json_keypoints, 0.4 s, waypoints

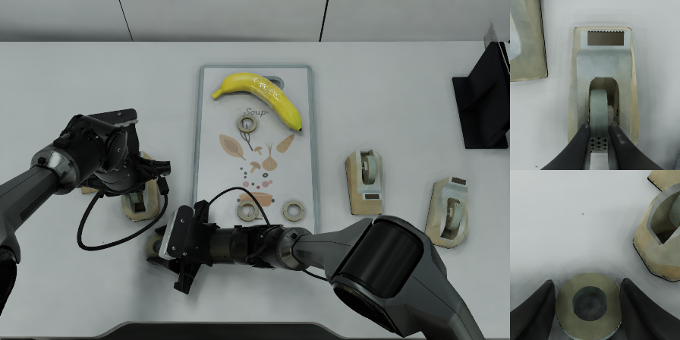R 246 168 16, 14 84 -53, 99 -17 0, 43. L 334 215 71, 13 2 -99, 16 -99 0, 11. Camera 5 1 875, 41 1 -91, 1 -100 0
{"right": {"points": [229.2, 67.9, 79.3, 214.9, 173.7, 16.1, 277.3, 163.0, 15.8]}, "left": {"points": [318.5, 212.7, 189.6, 336.2, 199.4, 70.7, 331.0, 230.4, 70.6]}}

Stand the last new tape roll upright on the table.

{"right": {"points": [229.1, 67.8, 79.3, 236.1, 170.0, 16.0, 255.9, 166.6, 15.9]}, "left": {"points": [318.7, 212.5, 189.5, 337.5, 192.0, 70.6, 330.0, 237.3, 70.5]}}
